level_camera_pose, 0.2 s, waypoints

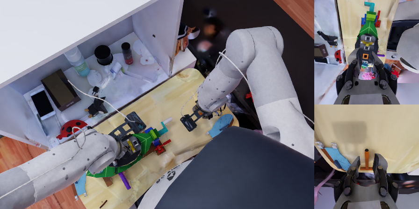R 202 1138 314, 0 100 0, -58 0 81, 37. L -111 914 137, 23 95 22, 65 1 -76, 25. Camera 1150, 0 95 30, 100 0 0
R551784329500600500442500581037 L472728284523595522565501424025

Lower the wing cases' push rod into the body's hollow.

R550788328500600500442500581038 L472728284523595522565501424026
